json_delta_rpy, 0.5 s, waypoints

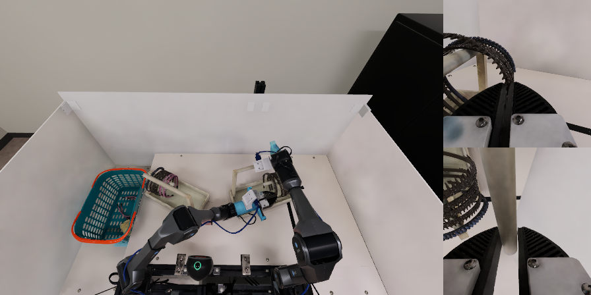R 429 -295 241, 57 -25 -78, 82 28 50, 17. L 309 -289 110, 30 -95 4, -95 -29 6, 2. Camera -61 -38 923, 64 0 -77, 1 -100 1

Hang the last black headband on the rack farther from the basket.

{"right": {"position": {"x": -1.0, "y": 0.0, "z": -0.7}, "rotation": {"roll": -0.1, "pitch": 0.5, "yaw": 0.0}, "grip": 0.00}, "left": {"position": {"x": 4.1, "y": -16.0, "z": -10.0}, "rotation": {"roll": 1.2, "pitch": 0.5, "yaw": -0.8}, "grip": 0.00}}
